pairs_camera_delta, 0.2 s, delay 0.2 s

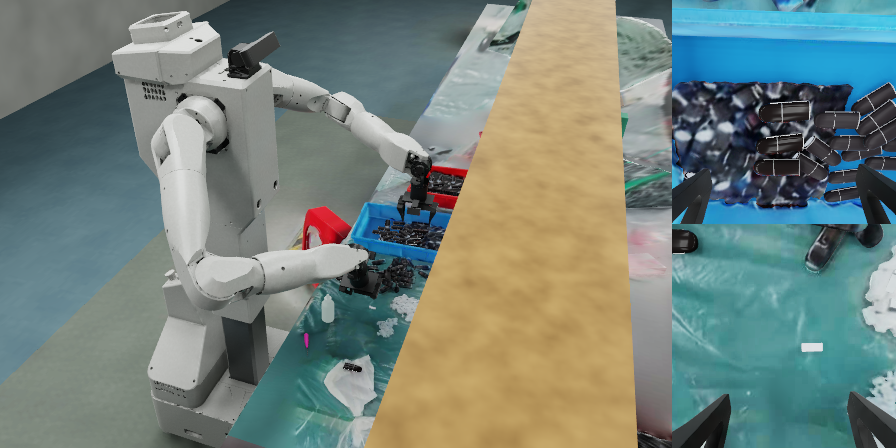R 82 213 1866, 14 56 82, 94 19 -30, 72. L 280 -14 2128, -1 85 53, -96 -15 23, 89. Camera 1307, 0 -83 -56

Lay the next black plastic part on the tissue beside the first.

R: position x=-18 y=-37 z=+55 rotation rx=+0.6 ry=-0.4 rz=+0.1 grip=+1 | L: position x=-1 y=+1 z=+0 rotation rx=+0.0 ry=+0.1 rz=-0.1 grip=+1
